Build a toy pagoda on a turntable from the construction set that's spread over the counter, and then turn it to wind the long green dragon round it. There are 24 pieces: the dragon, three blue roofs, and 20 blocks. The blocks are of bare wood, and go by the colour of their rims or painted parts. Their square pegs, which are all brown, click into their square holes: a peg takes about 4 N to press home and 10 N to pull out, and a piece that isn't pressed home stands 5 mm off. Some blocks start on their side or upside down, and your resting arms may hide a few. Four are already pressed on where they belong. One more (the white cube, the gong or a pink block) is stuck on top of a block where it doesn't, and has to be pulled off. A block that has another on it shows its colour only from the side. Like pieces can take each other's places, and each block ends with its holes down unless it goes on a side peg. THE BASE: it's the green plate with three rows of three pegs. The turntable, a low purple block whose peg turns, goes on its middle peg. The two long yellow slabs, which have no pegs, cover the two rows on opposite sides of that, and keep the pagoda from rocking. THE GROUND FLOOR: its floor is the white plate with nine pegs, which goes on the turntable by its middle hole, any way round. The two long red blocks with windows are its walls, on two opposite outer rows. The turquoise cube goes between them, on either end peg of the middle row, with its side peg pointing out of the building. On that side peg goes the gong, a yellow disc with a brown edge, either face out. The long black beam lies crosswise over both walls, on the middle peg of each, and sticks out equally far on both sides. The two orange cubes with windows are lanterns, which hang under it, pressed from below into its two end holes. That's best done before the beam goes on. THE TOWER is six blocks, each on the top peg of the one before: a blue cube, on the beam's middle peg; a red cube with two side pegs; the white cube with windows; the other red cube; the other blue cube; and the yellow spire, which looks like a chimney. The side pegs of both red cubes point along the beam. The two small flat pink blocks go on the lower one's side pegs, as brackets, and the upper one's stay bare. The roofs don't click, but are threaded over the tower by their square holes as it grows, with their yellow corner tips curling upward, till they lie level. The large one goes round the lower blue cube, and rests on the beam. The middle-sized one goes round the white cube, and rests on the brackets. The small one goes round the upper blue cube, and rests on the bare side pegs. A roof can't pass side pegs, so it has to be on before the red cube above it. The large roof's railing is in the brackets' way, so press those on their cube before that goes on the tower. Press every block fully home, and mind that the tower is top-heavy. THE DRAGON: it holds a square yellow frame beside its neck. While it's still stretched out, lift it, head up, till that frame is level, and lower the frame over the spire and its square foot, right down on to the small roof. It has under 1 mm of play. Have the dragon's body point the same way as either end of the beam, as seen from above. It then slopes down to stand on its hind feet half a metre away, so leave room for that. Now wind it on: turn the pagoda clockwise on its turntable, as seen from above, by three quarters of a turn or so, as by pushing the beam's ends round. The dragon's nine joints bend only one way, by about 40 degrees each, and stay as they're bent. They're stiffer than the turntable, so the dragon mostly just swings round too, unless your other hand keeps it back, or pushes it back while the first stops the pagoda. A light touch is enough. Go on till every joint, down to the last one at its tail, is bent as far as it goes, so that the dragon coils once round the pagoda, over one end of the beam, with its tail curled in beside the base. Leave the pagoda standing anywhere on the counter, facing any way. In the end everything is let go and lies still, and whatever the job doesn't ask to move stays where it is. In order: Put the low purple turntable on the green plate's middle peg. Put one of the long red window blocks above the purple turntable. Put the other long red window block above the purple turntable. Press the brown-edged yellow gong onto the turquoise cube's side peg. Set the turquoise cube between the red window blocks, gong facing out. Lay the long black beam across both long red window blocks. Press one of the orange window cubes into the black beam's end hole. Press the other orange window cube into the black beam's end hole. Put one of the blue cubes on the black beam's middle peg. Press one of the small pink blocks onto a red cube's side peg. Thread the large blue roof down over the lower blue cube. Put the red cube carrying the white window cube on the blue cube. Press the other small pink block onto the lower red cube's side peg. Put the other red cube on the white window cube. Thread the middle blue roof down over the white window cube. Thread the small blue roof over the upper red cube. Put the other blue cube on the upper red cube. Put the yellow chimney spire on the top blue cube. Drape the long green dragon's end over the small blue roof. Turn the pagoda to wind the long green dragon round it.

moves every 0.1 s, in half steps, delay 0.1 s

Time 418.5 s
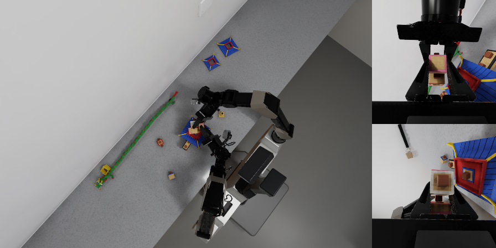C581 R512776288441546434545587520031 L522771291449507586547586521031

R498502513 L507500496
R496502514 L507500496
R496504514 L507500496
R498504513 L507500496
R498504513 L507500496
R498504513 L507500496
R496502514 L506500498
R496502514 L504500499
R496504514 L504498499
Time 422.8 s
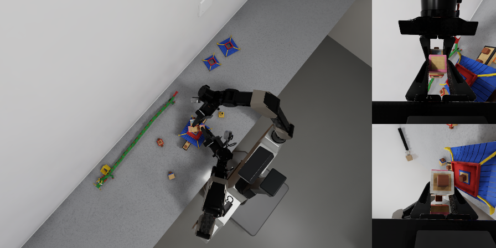C581 R512776291439547436546586520031 L523772289447509584546586520031

hold
L499502499
L494504500
L490508501
L487508501
L484506501
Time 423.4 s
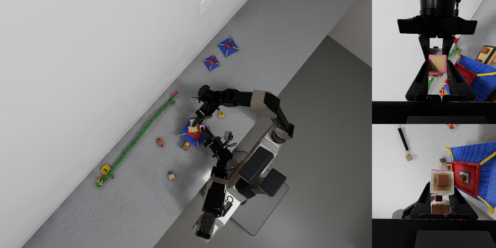C581 R512776291439547436546586520031 L523773289447509584546586520031

L484502501
L490500504
L494504505
L496506501
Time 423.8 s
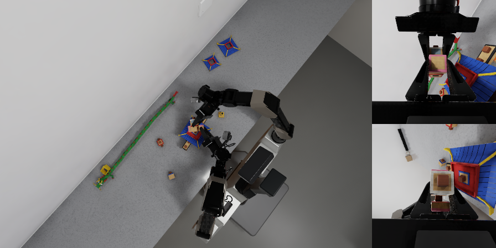C581 R512777291439548436546586521031 L522773289447509585546586520031

L497508497
L495502494
L493498493
L495498497
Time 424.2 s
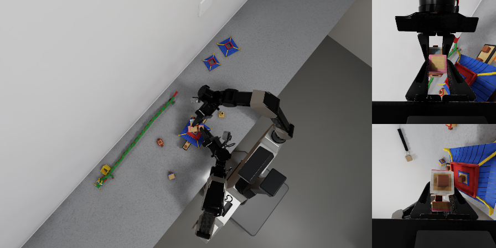C581 R512777291439548436546586521031 L522774288448509585547586520031

L494498502
L494500502
L494502502
L494500500
L494500500
L494502500
L494500500
L494500500
L496500501
L494500502
L494502500
L494502500
L494500500
L494500500
L493500501
L493498504
L493496504
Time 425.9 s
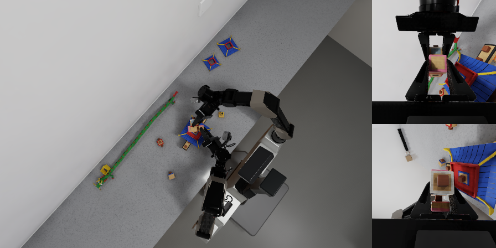C581 R512777291439548436546586521031 L522773289448509585547586520031

L490494504
L493498504
L493504504
L494506500
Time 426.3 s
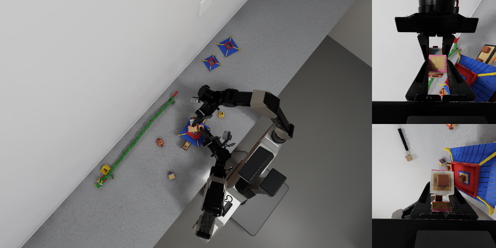C581 R512776291439547436546586521031 L522773289448509585547586520031

L495506494
L493500493
L492496494
L493498498
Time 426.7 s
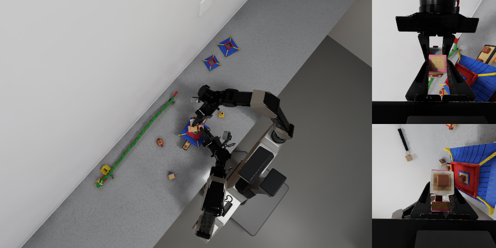C581 R512777291439547436546586521031 L522773289448509585547586520031

L494500502
L494500502
L493502501
L493502501
L493502501
L493502501
L493502501
L493502501
L494502500
L496502501
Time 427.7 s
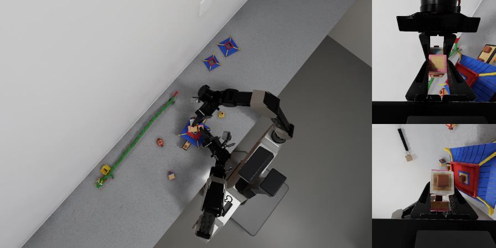C581 R512777291439548436546586521031 L521773289447509585547586520031

hold
hold
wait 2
R504496499 L490508498
R507492496499500499490 L480514496497496500490
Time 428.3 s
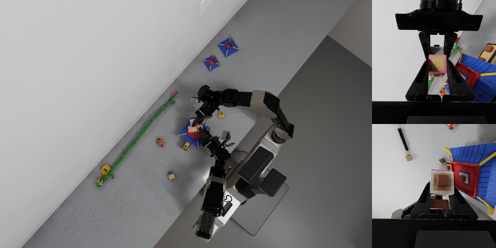C581 R512777291439548436546586521031 L520773289447509584546586520031

R510486494497498500490 L469520495496494501490
R513482491 L461526492494492502490
R510482491 L466524492494492502490
R509482492496496501490 L469520493493490501490
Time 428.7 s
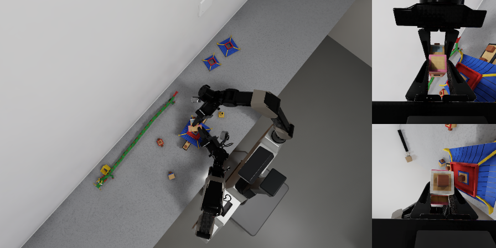C581 R512776291439548437547586521031 L519774289448508585547586521031

R510482494494496502490 L469520493493490501490
R512484492496496501490 L469518493494490502490
R504490496499498501490 L488504495499498501490
R497498503501500501490 L506490500504504499490
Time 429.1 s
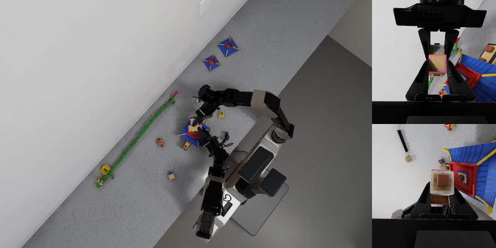C581 R512777291439548437547586521031 L519774289448508585548585521031

R497502503 L508488500504504499490
R497506503 L511486501504504499490
R499506501 L510488502504504499490
L507490502
L507490499
L507490499
L507490502
L507488502
L506490500
L507490499
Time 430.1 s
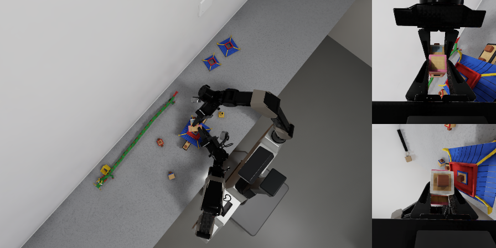C581 R512777291439548437547586521031 L520775289449509585548586520031

L507490499
L507490502
L507488502
L507488502
L507488502
L503494500503502500490
R501500499 L501498501500500500490
L501498501500500500516
L501496501500500500516
R499496501 L503494500501500499513
R499494501 L503496500
L503496500
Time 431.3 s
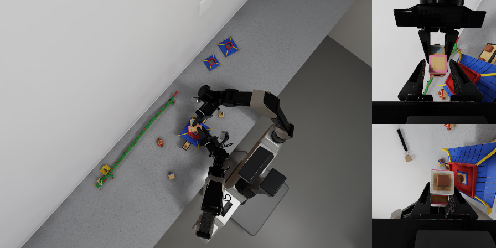C581 R512778291440548437547586521031 L520774289448509585548585520045

L503496500
L503496500
L511496479
L519496459
L529498442
L534496435
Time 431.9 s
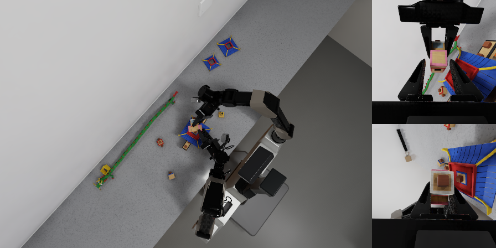C581 R512778291440548437547586521031 L522775283448509585548585521045

L524494457
L514494482
L504494496
L503496497
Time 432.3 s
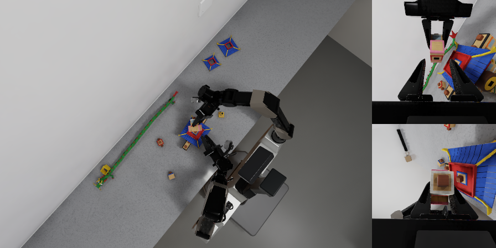C581 R512778291439548437547586521031 L524774278449509585548585520045

L503496500
L503496500
L501498499
L503498497
L503498497
L501496499
L503496500
L503496500
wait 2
R501500499507492507490 L479494492499500496500
R503500497513486512490 L453488486498500489500
R502500496519478518490 L421480471498498480500
R500500494523472523490 L402476459499494477500
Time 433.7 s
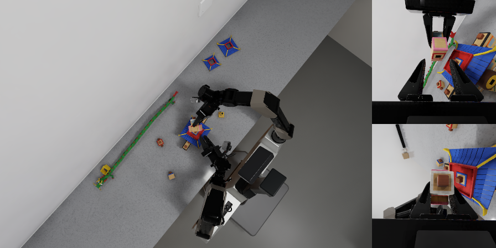C581 R512777291441549436536587534031 L519774276452515586556581517045

R500502494523472525490 L392478436496488471500
R502502493523472525490 L387480418495486464500
R503502495524470524490 L394484396495482459500
R500500494524470524490 L402486381497478457500
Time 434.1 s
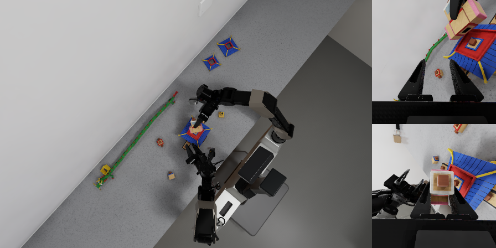C581 R513777290445550433509583555031 L501775263453533582574565516045

R500500494524472524490 L428490392498480464500
R502502493524472524490 L447490408500482473500
R502500490524472524490 L472490447504490486500
R500500492524472524490 L484492476503494497500
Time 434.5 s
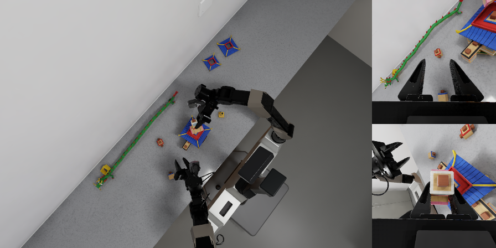C581 R513776290450553432482571568031 L492775247454544577584549523045

R500502492524470524490 L495496494
R500502492523470523490
R500502492523472523490
R500502492524472524490
